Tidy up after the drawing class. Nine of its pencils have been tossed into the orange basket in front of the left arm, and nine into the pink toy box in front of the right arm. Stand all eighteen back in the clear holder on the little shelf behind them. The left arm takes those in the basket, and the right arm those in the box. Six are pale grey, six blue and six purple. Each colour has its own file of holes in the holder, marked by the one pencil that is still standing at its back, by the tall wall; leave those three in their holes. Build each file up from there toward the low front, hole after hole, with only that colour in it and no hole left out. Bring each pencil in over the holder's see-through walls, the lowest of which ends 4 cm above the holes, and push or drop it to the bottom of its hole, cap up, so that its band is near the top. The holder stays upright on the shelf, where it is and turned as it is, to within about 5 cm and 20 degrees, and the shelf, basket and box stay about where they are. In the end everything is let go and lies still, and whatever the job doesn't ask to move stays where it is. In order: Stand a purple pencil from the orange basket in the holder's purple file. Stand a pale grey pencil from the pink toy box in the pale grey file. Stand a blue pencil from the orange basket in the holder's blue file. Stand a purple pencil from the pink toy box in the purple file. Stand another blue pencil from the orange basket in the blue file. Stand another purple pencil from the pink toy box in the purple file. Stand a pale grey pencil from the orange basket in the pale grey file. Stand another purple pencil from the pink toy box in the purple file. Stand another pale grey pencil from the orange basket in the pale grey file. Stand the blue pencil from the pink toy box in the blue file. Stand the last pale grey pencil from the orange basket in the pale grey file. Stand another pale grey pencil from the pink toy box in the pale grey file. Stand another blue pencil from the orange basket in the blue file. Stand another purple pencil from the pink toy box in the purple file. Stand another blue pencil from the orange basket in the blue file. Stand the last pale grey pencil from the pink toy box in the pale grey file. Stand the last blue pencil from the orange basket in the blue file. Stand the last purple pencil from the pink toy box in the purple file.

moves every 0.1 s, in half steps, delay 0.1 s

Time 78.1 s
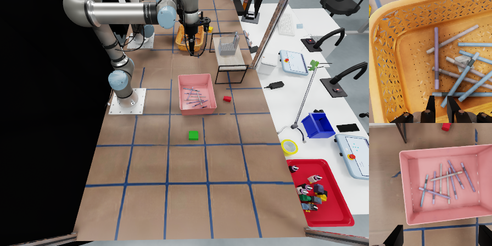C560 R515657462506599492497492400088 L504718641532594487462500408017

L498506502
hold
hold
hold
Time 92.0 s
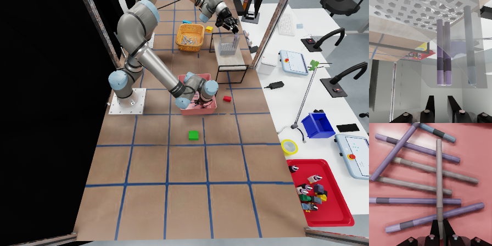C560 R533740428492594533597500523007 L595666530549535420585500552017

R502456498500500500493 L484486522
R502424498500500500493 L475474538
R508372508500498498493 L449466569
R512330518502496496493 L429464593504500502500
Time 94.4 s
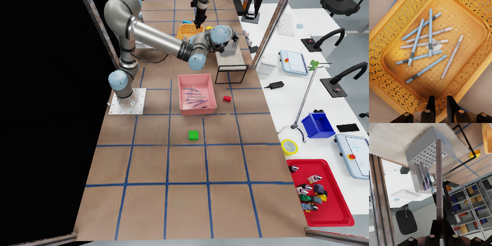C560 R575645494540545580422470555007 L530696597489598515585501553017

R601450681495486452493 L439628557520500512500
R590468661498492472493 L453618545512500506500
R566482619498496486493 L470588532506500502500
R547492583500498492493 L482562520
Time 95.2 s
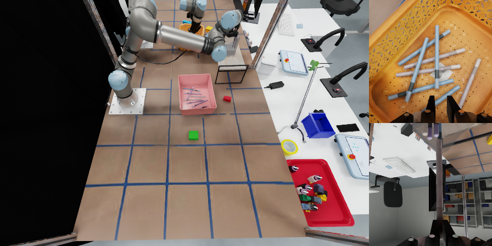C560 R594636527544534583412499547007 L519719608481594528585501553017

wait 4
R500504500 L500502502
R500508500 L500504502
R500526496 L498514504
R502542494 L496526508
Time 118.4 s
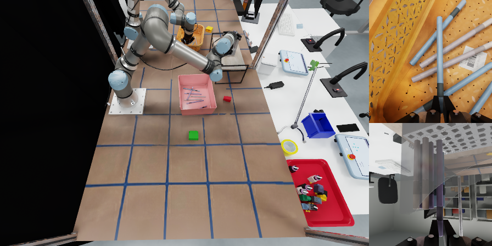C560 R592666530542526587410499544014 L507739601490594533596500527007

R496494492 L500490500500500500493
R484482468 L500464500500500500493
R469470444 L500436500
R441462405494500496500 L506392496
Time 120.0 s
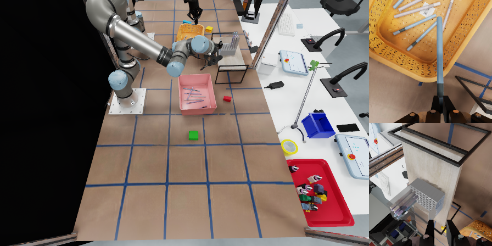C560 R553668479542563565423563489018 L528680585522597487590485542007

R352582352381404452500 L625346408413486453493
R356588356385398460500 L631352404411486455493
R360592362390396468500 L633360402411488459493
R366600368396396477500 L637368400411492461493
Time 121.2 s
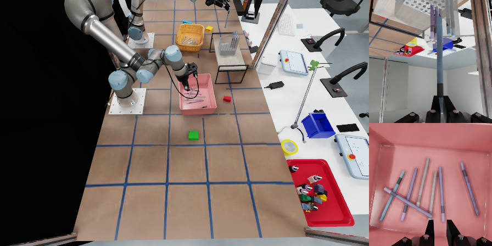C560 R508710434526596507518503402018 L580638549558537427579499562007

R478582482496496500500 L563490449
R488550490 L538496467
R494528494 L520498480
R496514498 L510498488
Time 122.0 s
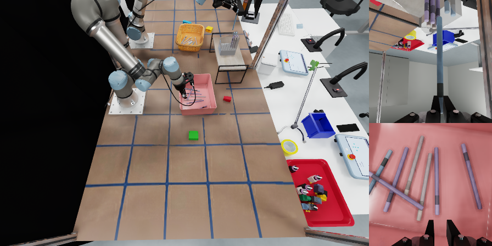C560 R504723430525597505521500402018 L590636541558534426579500561007

hold
hold
hold
hold
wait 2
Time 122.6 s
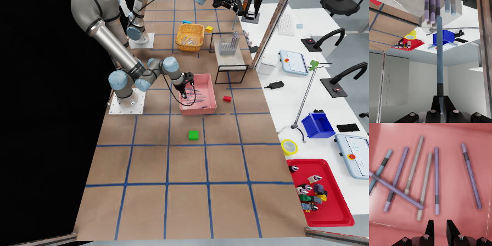C560 R504723430525597505521500402018 L590636541558534426579500561007

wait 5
R502504502 L500502500
R502506502 L500504500
R504516502 L500522500
R506528502 L500540500
R510546502 L502572500
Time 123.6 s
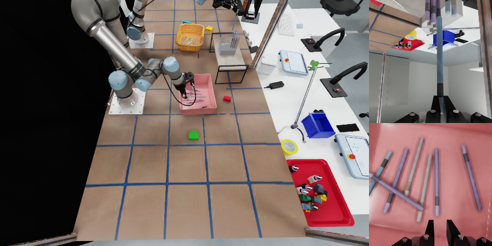C560 R505723430526597505521500402018 L589637541557534426579500561007

R514562502 L506598500
R518572504 L508618500
R518580504 L510628500
R516574504 L508620500
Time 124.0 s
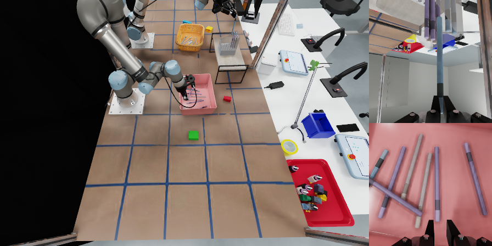C560 R507729431526597505521500402018 L590647541557534426579500561007

R514568504 L506608500
R510550504 L504580500
R506536502 L502558500
R504522502 L502536500
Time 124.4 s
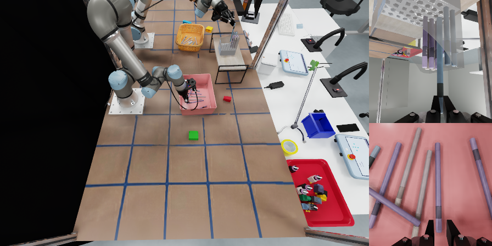C560 R509737431526597505521500402018 L591659541557534426579500561007

R500514500 L502522500
R500508500 L502514500
R498504500 L502508500
L502506500
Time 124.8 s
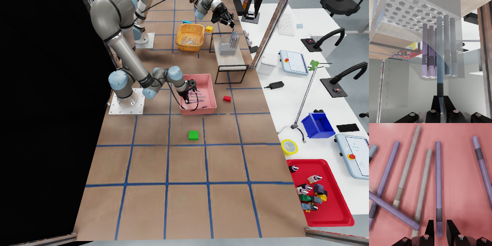C560 R509739431526597505521500402018 L591662541557534426579500561007

L502506500
hold
hold
hold
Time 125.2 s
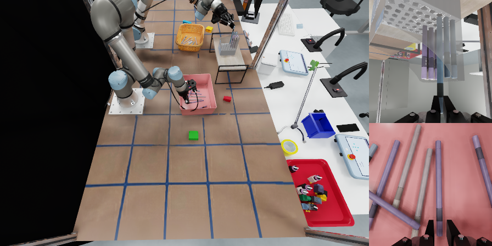C560 R509739431525597505521500402018 L591663541557534426579500561007

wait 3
R502502500 L500498500
R502504500 L498502502
R502506500 L498504502
R502506500 L498506500
R502506500 L498508500
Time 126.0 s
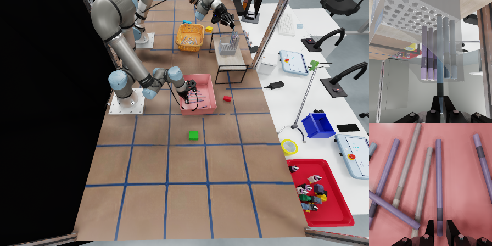C560 R509740431525597505521500402018 L591663541558534426579500561007

R502506500 L500508500
R502506500 L500510502
R502508502 L500510502
R502506502 L500510500
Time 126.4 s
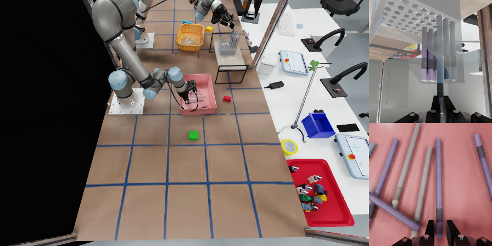C560 R509741431525597505521500402018 L591664541558534426579500561007

R502506502 L500510500
R502506500 L498510500
R502506500 L498510500
R502504500 L498508500
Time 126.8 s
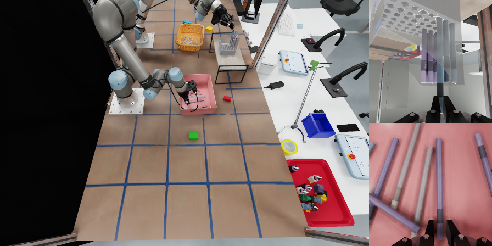C560 R509742431525597505521500402018 L591665541558534426579500561007

L498506500
L500504500
hold
hold
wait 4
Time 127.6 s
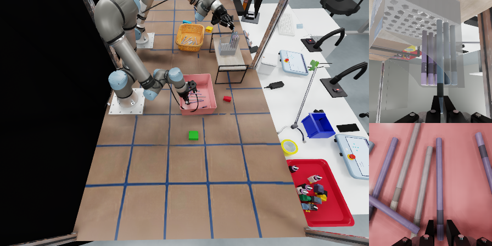C560 R509742431525597505521500402018 L591665541558534426579500561007

R500500500500498500482 L500500502500500500514
R500500500500498500482 L500500502500500500510
R500500500500498502482 L500500502500500500510
L500500500500500500510
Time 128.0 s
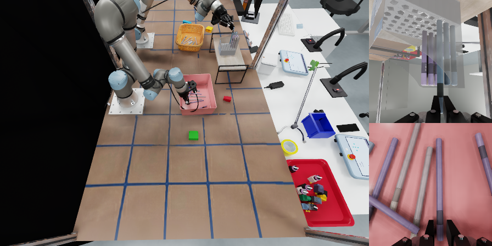C560 R510742431525597505521500402014 L591666541557534426579500561010

R500494500500500500490 L496498504
R498488500500500500493 L494494506
R498458500500500500493 L482484522
R500430500500500500493 L469470538
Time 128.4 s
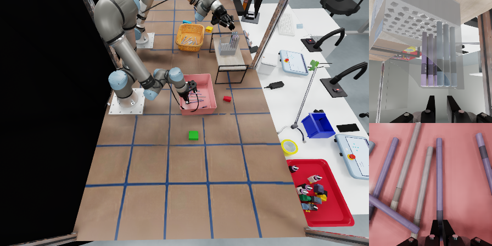C560 R509741431525597506522500402007 L591666542557534426579500561017

R506380508500502500493 L445464569500500502500
R514340516502504500493 L425462595500500504500
R528310536510514498493 L408474619498498520500
R541290553520526496493 L396486633496496534500
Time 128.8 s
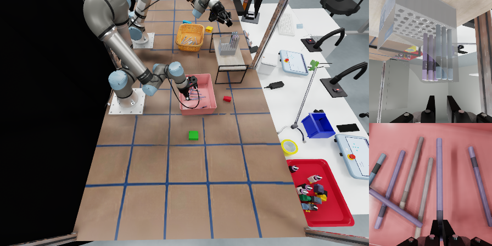C560 R510729432525597506521501402007 L585662549557535426579501561017

R553290573536546496493 L394502637495490556500
R563294587552562495493 L392514638493486572500
R571306597566578501493 L396526631495480588500
R577318605578588505493 L396534627495474596500
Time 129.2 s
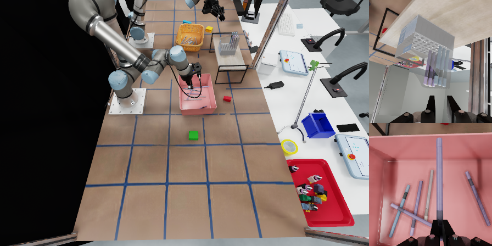C560 R517705440528595514505513401007 L573662566551545427575518564017

R584332611586592511493 L398542623499468602500
R588340615592594517493 L400548621503464604500
R592350619596594525493 L402552619507460604500
R596356623600592531493 L404556617511456604500
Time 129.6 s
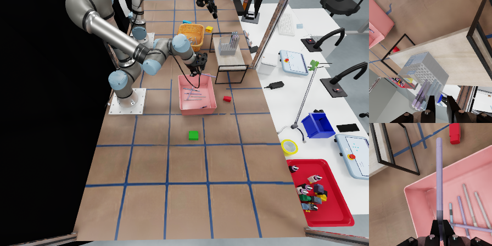C560 R527684453534588534469545416007 L562668581537563432552546572017

R598364627603588539493 L406560615515452602500
R602370631603582545493 L408562615519448600500
R604378635605576551493 L410568613525444596500
R608382637605572555493 L412572613529442592500
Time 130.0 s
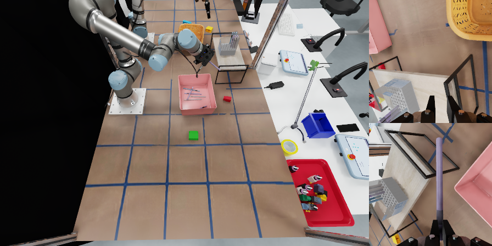C560 R538668468540574555436565459007 L551675595518579442514557581017

R610390640607566561493 L416580611535438590500
R610394642607560567493 L417584609539438585500
R614402648607552571493 L419592607545436579500
R616408652605544573493 L421598605547436575500
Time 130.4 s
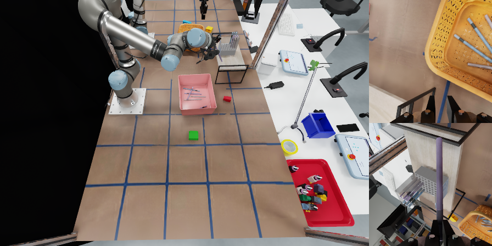C560 R552654484543555572416554508007 L540685608499589455473543586017

R624414662597536569493 L425612605547442565500
R632418674589528567493 L427624603545448557500
R639430684573520555493 L433638591537460541500
R645440694557514543493 L439648583526470530500
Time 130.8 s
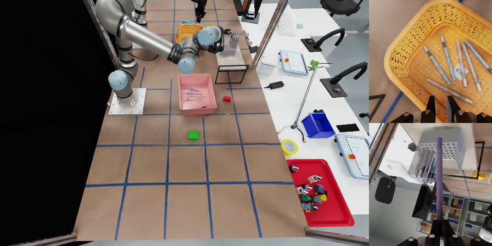C560 R566644501544537582410523537007 L531698620481594470444515581017

R632456680540508529493 L455640561518482518500
R616472660524504518493 L469628544510490510500
R584486617514502510493 L480596526506496506500
R557494581506500506493 L488568516
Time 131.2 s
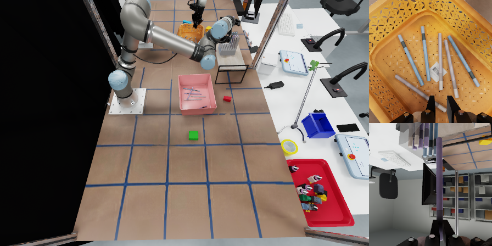C560 R582638522543527586410502544007 L525715628475594476435502576017

R533498548 L494540508
R518500526 L498522504
R508502514 L498512502
R504502506 L500506502
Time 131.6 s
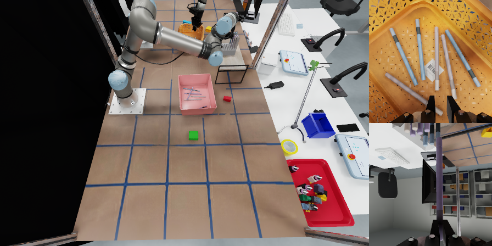C560 R587637529542526587410500544007 L524721630474594477435500576017

R502504504
hold
hold
hold
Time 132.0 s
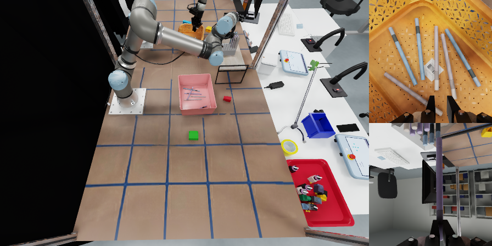C560 R588637530542526587410499544007 L524722630474594477435500576017

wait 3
R500502498 L500500500
R500506498 L498502498
R500524500 L496514496
R500542500 L494524494
R502570500 L488544490
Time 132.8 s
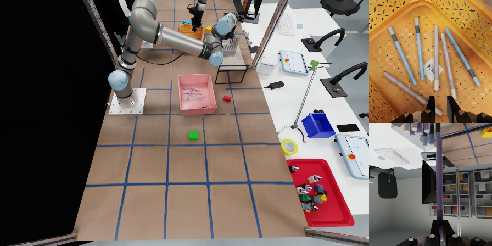C560 R588638530542526587410499544007 L524722630474594478435500576017

R504594500 L484558484
R506612500 L482570482
R508624500 L480576478
R508616500 L482572480
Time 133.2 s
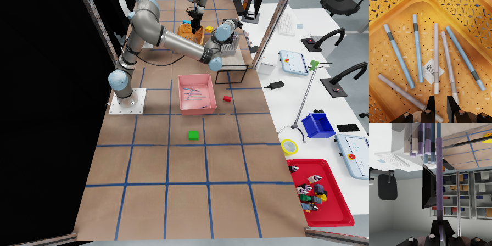C560 R588648530542526587410499544007 L522729629474594478435500576017

R506604500 L482564480
R504578500 L486548484
R502554500 L490534488
R500534500 L494520492
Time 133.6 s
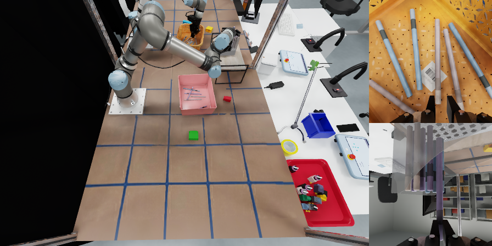C560 R589661530542526587410499544007 L520736627474594478435500576017

R500518500 L498512494
R500510500 L498506496
R500506500 L500504496
hold
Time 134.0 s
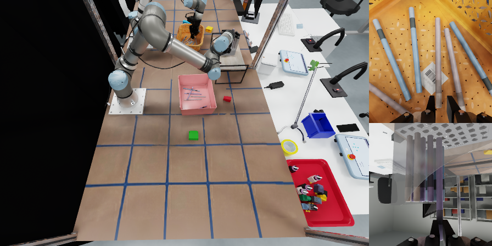C560 R589664530542526587410500544007 L520738626474594478435500576017

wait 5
R500500500 L500500500
R498502500 L498502498
hold
R498504500
R500506500 L498504498
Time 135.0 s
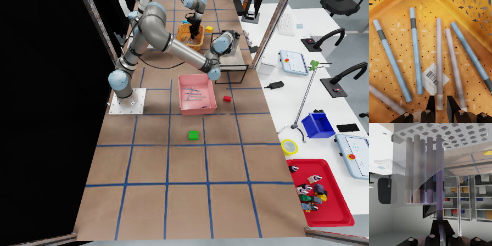C560 R589664530542526587410499544007 L520739626474594477435500576017

R500506500 L498506498
R500508500 L498506498
R500508500 L498508498
R500508500 L498508500
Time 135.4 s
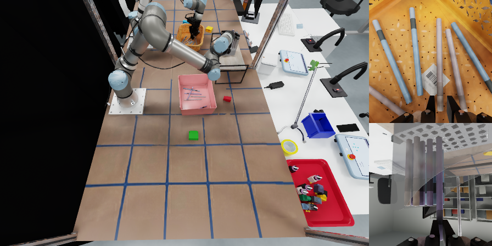C560 R589665530542526587410499544007 L519739626474594477435500576017

R500506500 L500506500
R500506500 L500506500
R500506500 L498506500
R500506500 L498506498
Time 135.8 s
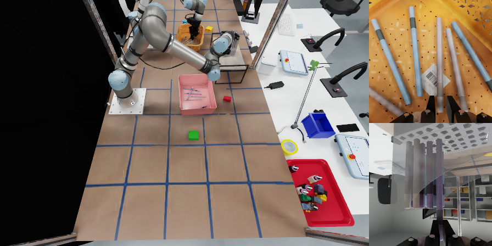C560 R589666530542526587410499544007 L519740625474594477435500576017

R500506500 L498504498
R500504500
hold
hold
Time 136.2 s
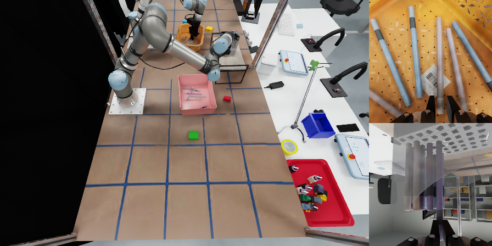C560 R589667530542526587410499544007 L519740625474594477435500576017

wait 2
R500500500500500498514 L500500502500500500483
R500500500500500500511 L500500502500500500483
R500500500500500500511 L500500502500500500483
R500500500500500500511
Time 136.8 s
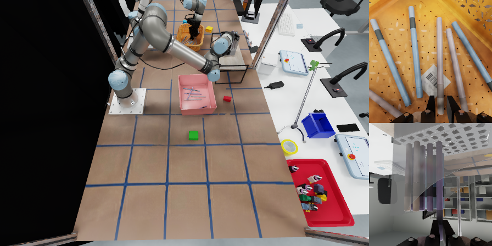C560 R589667530542526587410500544007 L519741625474594477435500576017

R498498496500500500508 L500494502500500500493
R498496494 L500488500500500500493
R488488476 L500456500500500500493
R479478460 L502426502
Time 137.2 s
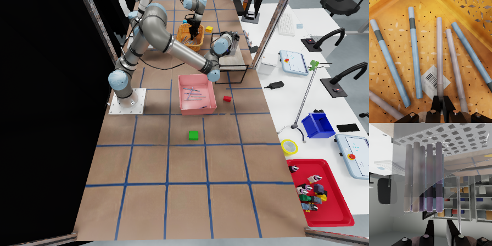C560 R589667530542526587410500544018 L519740625474594477435500576007

R459474433 L510374492498500498493
R441474413498500502500 L516334484498502496493
R421488397488498506500 L529302462490510488493
R406502387476496512500 L541282441482520482493
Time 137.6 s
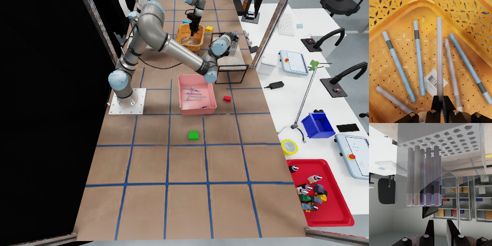C560 R585665523542527587410499544018 L520728625474594477435501576007

R398518387460494523500 L555282421468538466493
R392532391448490529500 L565286405455552455493
R391546397438488535500 L573298393449564439493
R389554404431486541500 L578308385445572429493
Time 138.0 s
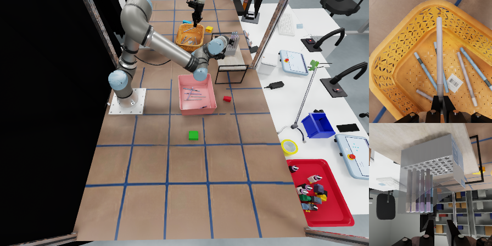C560 R574667510538542582409498542018 L526702616481593469447517583007

R389560408427484543500 L584320377445576417493
R389562410423484545500 L590328371447578409493
R391564411423484545500 L594338365453576401493
R393566415421484545500 L598344361457574397493
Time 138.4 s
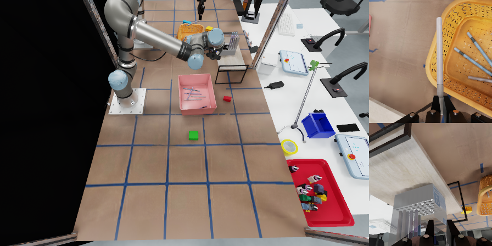C560 R562675499523570567408494538018 L536681602498587450485549586007

R395570417421484545500 L602352355462568391493
R399574419421484543500 L606358351468566386493
R403576421421484543500 L608366346474560382493
R407582423421484543500 L608372342478556378493
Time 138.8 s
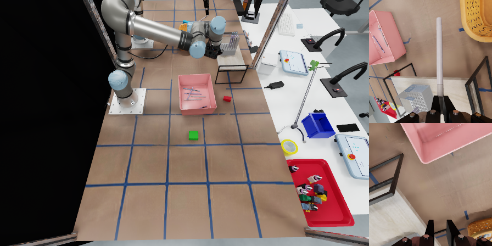C560 R550683490507589545407489536018 L547665587515575436527559576007

R409588425421486543500 L610382336484550378493
R411592427423486543500 L612390332488544376493
R415600431431488539500 L616398324492536386493
R417608433436488533500 L619406316495528394493
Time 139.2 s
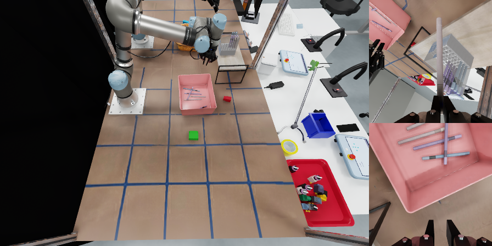C560 R538695480485598509408483534018 L563649566535554424573535559007

R423616441452490525500 L621420310497520418493
R427624447466494518500 L623432306497514438493
R441616459480496510500 L610452324497508462493
R456606469488498506500 L598470347500504478493
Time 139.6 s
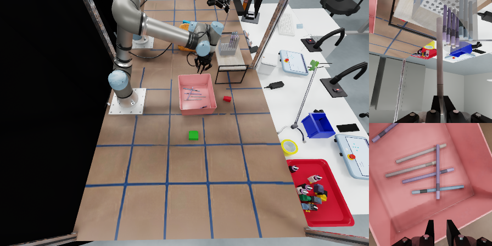C560 R528709472474596487408479534018 L579639544545538419586506551007

R470580480494498502500 L572482385500502488493
R482556486 L551490419
R490534492 L531494452
R496518494 L518498472
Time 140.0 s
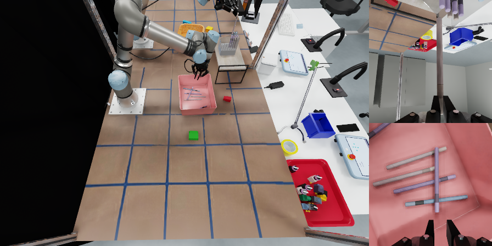C560 R524719470472595483408479534018 L588637529547535419587500550007

R498508496 L508498486
R500504498 L504500492
L502498496
hold
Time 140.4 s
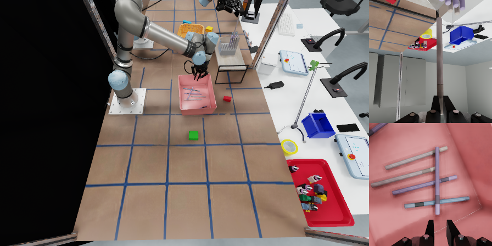C560 R524721469472595483408479534018 L590636527547535419587500550007

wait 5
R500500500 L498504500
R498502500 L498508500
R496514498 L498526500
R492524496 L498544500
R486544492 L502572502
R480560488 L504596502
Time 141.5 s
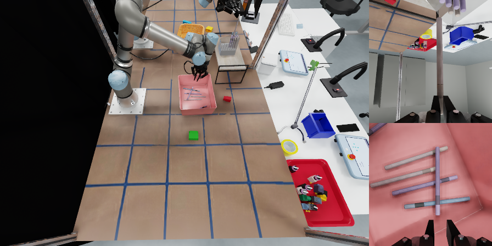C560 R523722469472595483408479534018 L590639527547534419587500550007

R476572486 L506614506
R474578484 L508626508
R476574486 L508618508
R480566488 L506606508
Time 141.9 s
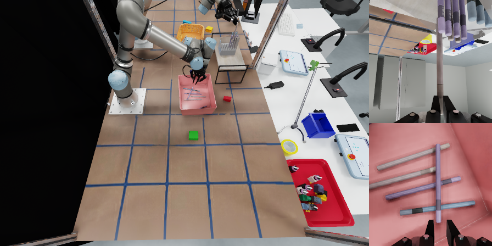C560 R521730468472595483408479534018 L591651527547535419587500550007

R484550490 L504578506
R488534494 L502554504
R492522496 L502534504
R496512498 L500520504
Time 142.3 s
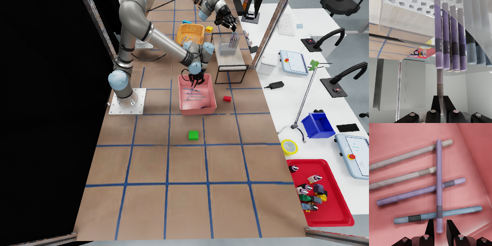C560 R519736467472595483408479534018 L591661527547535419587500550007

R498508498 L500510502
R498504498 L500506502
L500504502
hold
